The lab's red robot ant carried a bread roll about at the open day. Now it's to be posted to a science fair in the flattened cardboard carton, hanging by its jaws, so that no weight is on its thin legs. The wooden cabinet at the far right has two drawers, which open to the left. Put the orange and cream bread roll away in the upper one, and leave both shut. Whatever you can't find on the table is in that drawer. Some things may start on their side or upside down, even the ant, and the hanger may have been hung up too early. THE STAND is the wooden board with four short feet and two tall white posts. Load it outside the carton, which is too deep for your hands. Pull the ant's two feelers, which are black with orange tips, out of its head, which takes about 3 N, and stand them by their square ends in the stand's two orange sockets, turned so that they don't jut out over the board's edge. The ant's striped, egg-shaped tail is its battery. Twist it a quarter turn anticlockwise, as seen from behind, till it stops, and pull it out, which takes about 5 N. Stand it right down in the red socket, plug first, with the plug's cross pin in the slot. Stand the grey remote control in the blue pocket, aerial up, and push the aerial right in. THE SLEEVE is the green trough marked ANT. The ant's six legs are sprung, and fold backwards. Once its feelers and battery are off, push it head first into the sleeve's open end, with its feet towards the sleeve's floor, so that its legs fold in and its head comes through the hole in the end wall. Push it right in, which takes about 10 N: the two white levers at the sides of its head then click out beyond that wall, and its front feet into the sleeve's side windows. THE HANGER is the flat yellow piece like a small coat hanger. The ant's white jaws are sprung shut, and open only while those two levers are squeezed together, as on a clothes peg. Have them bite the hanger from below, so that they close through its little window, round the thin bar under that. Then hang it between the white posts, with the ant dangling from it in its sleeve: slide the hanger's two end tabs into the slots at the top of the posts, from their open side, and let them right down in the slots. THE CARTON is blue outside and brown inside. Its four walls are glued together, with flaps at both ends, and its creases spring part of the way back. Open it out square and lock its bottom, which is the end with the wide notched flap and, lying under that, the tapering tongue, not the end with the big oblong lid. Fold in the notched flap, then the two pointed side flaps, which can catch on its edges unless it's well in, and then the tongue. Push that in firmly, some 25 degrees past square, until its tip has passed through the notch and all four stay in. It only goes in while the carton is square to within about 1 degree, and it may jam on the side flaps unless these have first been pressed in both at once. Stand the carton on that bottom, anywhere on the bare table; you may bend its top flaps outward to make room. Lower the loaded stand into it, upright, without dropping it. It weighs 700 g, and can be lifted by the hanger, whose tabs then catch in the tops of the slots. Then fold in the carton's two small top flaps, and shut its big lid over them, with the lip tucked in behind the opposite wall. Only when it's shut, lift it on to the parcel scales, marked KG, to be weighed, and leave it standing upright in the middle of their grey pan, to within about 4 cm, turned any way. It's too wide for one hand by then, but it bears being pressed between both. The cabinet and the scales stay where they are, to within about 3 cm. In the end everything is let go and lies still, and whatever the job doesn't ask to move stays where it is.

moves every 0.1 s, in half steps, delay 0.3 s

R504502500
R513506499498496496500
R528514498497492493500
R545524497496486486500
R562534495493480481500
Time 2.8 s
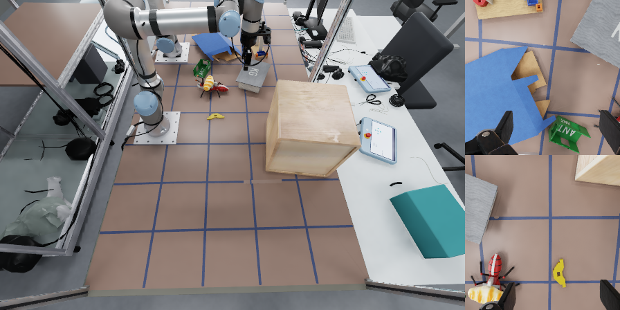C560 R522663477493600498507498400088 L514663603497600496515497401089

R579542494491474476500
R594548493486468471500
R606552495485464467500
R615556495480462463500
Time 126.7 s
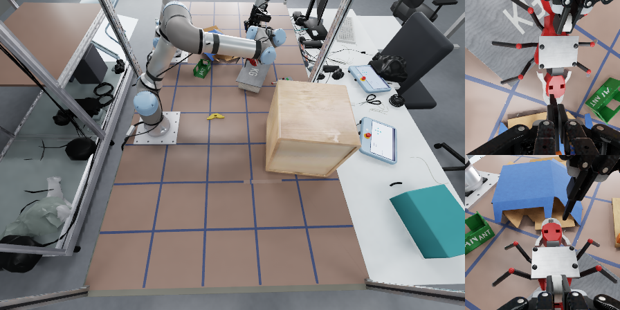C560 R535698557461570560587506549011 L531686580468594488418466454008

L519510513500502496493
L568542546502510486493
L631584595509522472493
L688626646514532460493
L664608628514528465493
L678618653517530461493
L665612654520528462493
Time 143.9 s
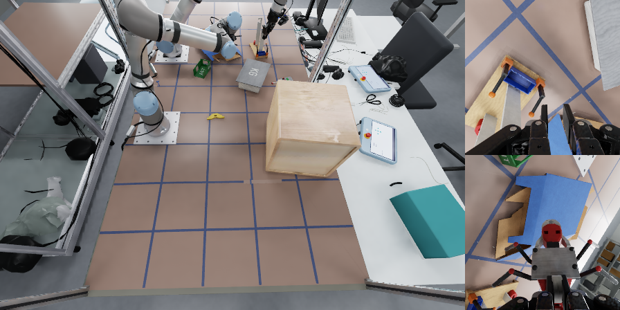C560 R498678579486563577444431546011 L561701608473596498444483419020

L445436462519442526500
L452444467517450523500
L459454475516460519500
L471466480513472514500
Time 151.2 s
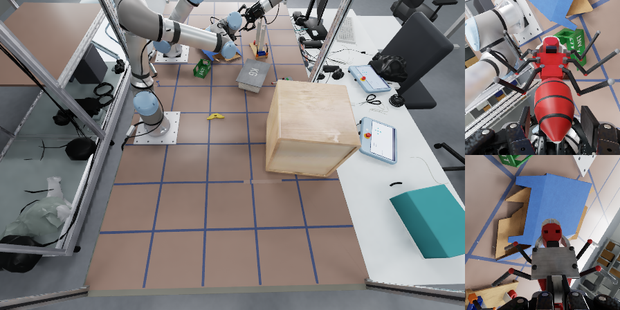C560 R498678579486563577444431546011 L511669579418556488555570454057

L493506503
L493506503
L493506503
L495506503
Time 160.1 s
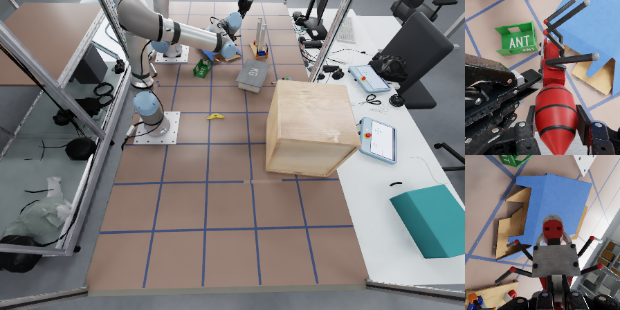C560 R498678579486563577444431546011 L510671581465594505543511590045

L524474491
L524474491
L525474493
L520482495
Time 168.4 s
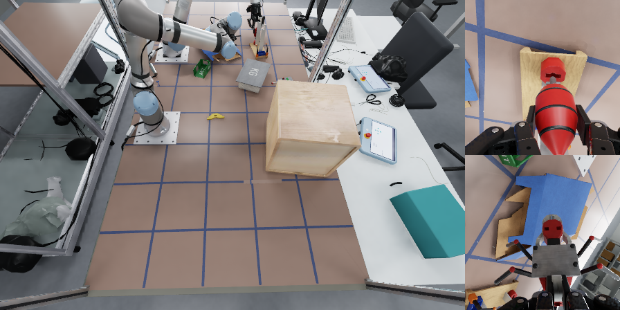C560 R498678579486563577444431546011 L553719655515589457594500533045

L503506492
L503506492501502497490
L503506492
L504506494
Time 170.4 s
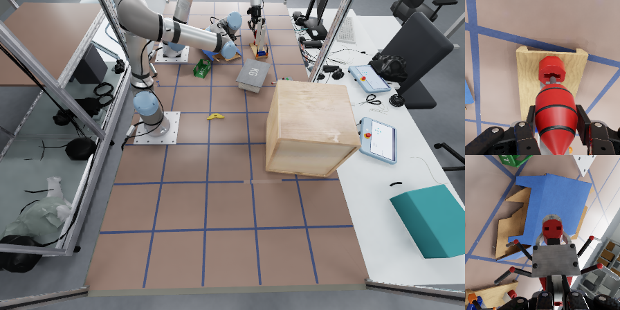C560 R498678579486563577444431546011 L554722653516589457595498532045

hold
hold
L500502500
L500504500
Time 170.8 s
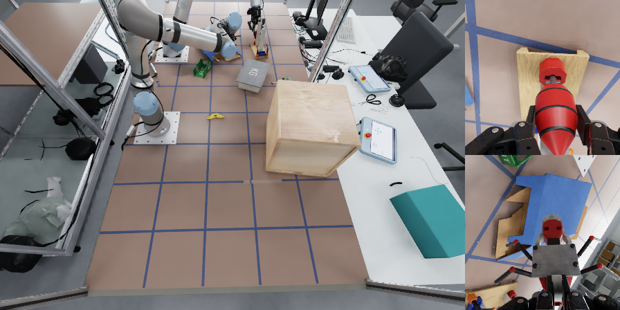C560 R498678579486563577444431546011 L554723653516589457595499532045

L500506500
L500506500
hold
hold
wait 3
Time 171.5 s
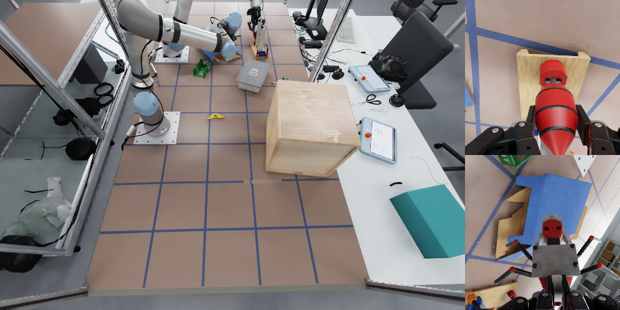C560 R498678579486563577444431546011 L554724653516589457595499532045

L500502500
L500504500
L500508500
L500508500
L500508500
L500508500
L500508500
L500508500
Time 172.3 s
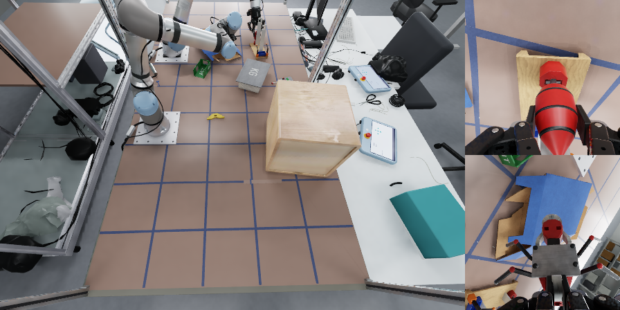C560 R498678579486563577444431546011 L554724653516589457595499532045

L500508500
L500508500
L500508500
L500508500
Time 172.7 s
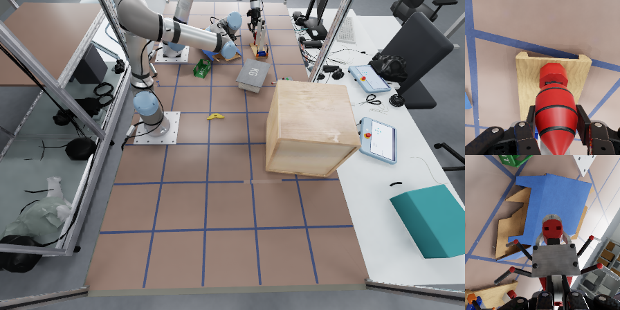C560 R498678579486563577444431546011 L554725653516589457595499532045

L500508500
L500508500
L500508500
L500506500
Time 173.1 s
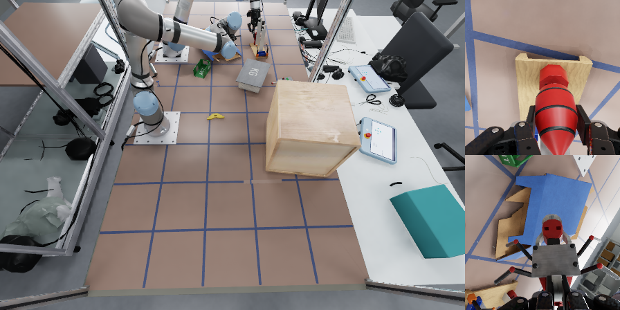C560 R498678579486563577444431546011 L554726653516589457595499532045

hold
hold
hold
hold
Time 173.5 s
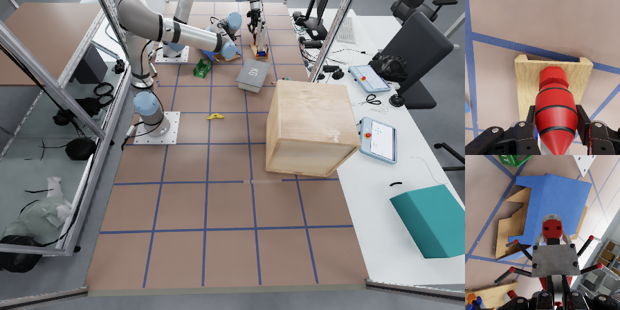C560 R498678579486563577444431546011 L554727653516589457595499532045

L500502500497500499514
L500502500497500499512
L500502500497500499512
L500502500500500500512
L498502501500500500509
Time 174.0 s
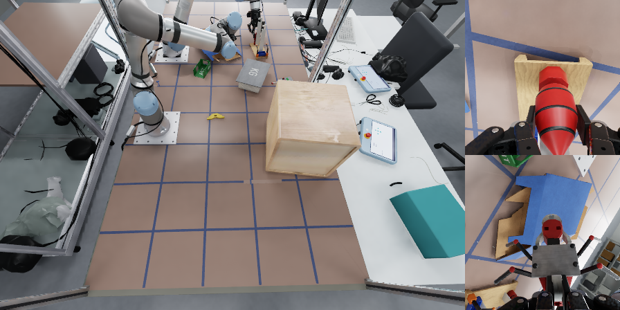C560 R498678579486563577444431546011 L554727653516589457595498532045

hold
hold
hold
hold
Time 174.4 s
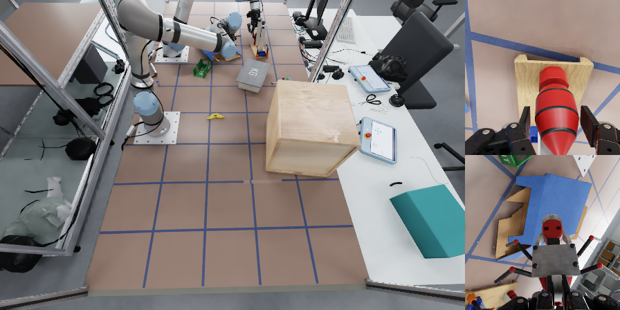C560 R498678579486563577444431546011 L554728653516588456595498532056

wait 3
L500488504
L498478510
L496468515
L493460519
L494456520
L492456521
L492454521
L492456521
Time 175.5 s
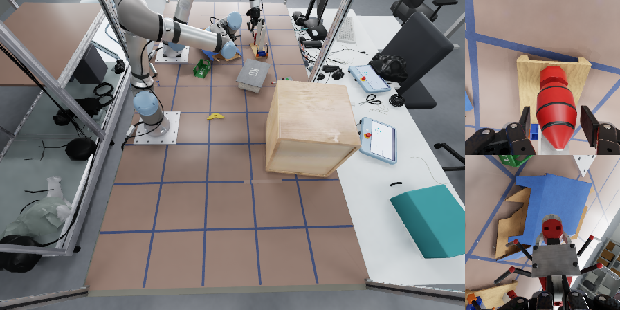C560 R498678579486563577444431546011 L554725655516588456595498532056

L492454521
L493454523
L495466518
L497476512
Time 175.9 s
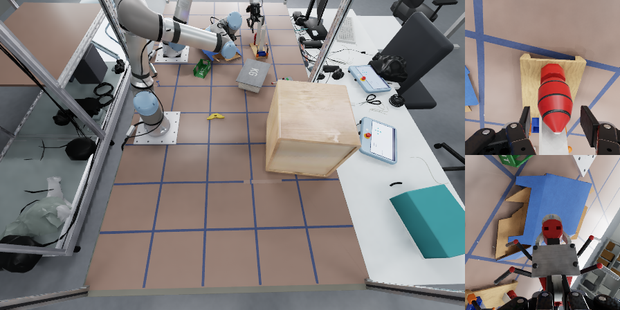C560 R498678579486563577444431546011 L553719657516588456595498532056

L499486507
L499492503
L501496502
hold
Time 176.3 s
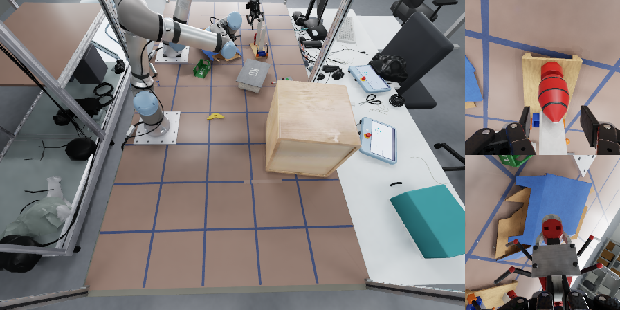C560 R498678579486563577444431546011 L552715659516588456595498532056

hold
hold
hold
hold
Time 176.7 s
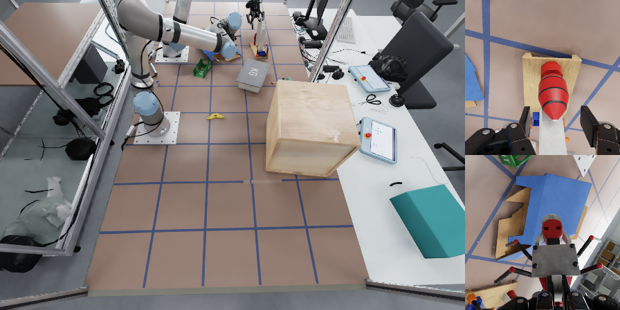C560 R498678579486563577444431546011 L552714660516588456595498532056

R502500499499502503490
R505500496496506506490
R509500491492512511490
R517498485485518516490
R523496478480526523490
R528494469473534528490
R530492461468542535490
R533490453463550539490
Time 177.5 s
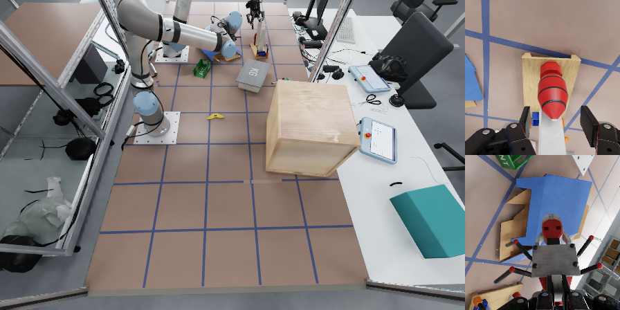C560 R499679579487565575449431551011 L552714660516588456595498532056

R534488446460558541490
R535484437456564543490
R534478427452570544490
R532472418451574545490
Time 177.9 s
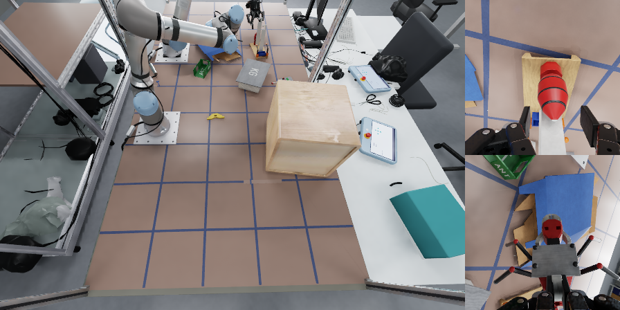C560 R502678574489572568468432566011 L552714660516588456595498532056

R529468411450580543490
R526462404448584540490
R520456398449586537490
R516450393449588533490
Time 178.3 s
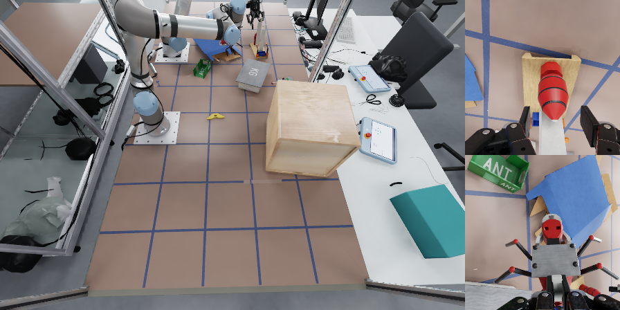C560 R506676566492583556501444583011 L552714660516588456595498532056

R512444388449588528490
R506440387450586526490
R503438388452584520490
R499436390455582517490
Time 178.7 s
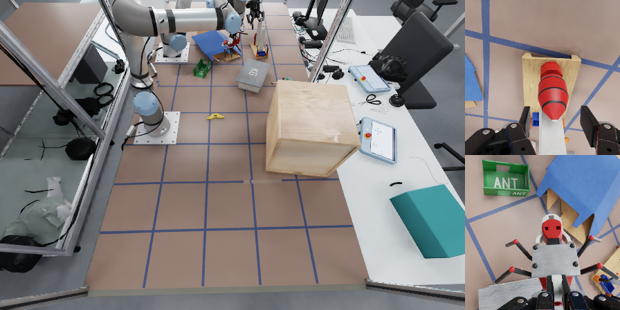C560 R509672554494592539540466586011 L552714660516588456595498532056

R496436393457578511490
R495438401460572508490
R492440409465564505490
R492444417468556502490
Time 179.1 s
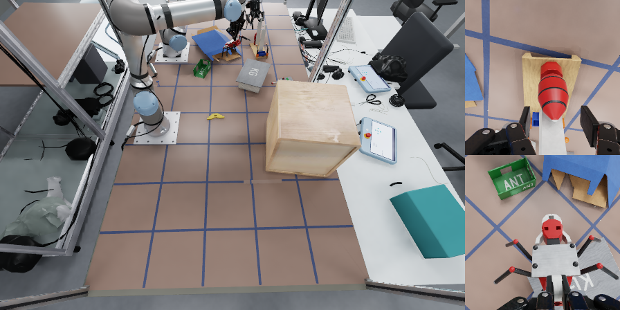C560 R510665541495598521570488570011 L552714660516588456595498532056

R492450431474548501490
R493460443478538499490
R495470461484526499490
R497480475491516500490
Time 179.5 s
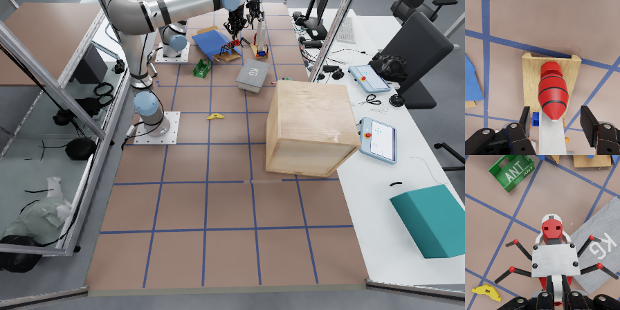C560 R509658530496600506587500549011 L552714660516588456595498532056

R498488486496510500490
R498492492
R500494496
R501496497
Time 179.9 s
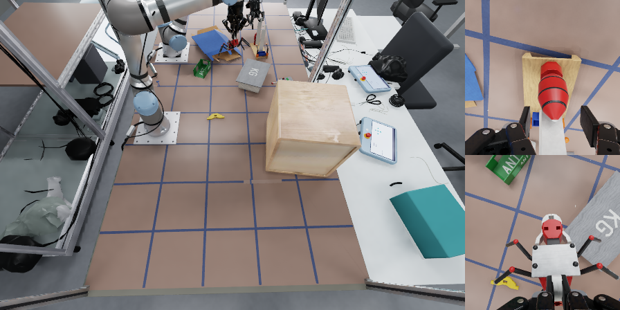C560 R508654524497600499593503538011 L552714660516588456595498532056

hold
hold
hold
hold
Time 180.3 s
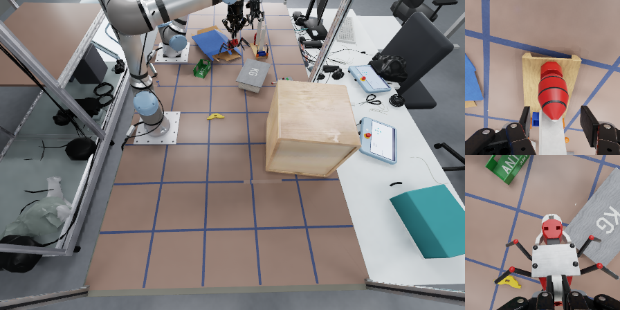C560 R508653524497600499593504536011 L552714660516588456595498532056

hold
L472490482503504501500
L409474443507516501500
L346462407512526501500
L329464395513530500500
L361474415511524499500
L405486443507516501500
L448494469504510500500
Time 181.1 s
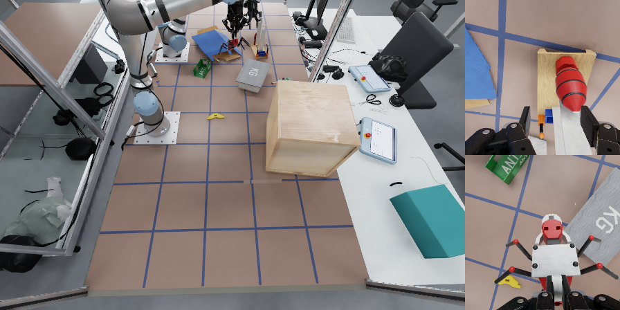C560 R508653523497600499593503536011 L543712655514589457596498527056

L474498486
L488498493
L494500496
hold
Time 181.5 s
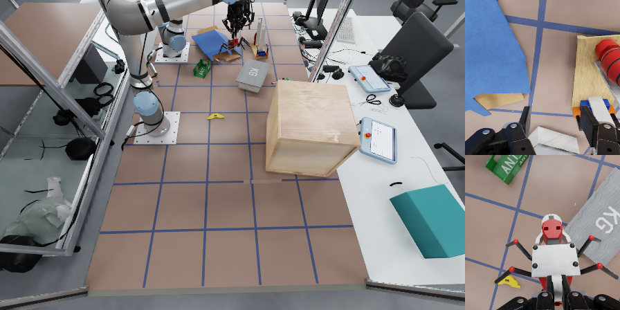C560 R508653523497600499593503536011 L530709646510591460598497519056

hold
hold
hold
L489498481500502500500
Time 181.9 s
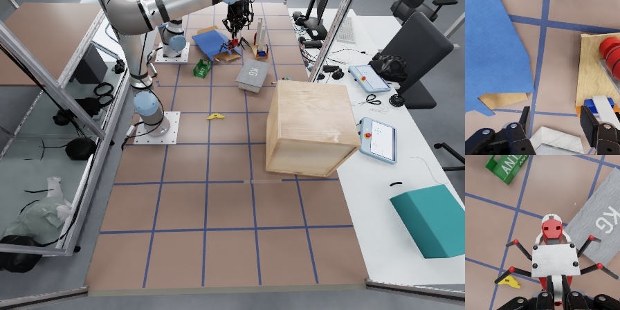C560 R508653523497600499593503536011 L529709646510591460598497518056

L455494428503512501500
L399492355508524503500
L329496282512540503500
L347498311512536501500
L293512281514546502500
L339514341512534501500
